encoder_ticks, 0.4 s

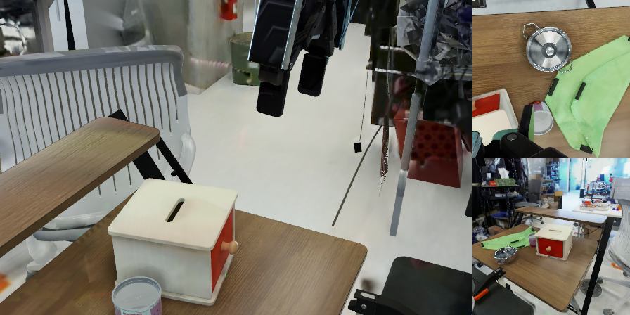R joints 0 -24 -5 -144 9 123 -9, 425 -2 371, 7 17 -98, 1 99 17, 90. Camera 258 426 571, 40 -78 -48, -89 -46 0
2048,1776,1994,408,2148,3453,1943,90

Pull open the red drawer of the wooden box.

2037,1886,1951,397,2134,3599,1822,91
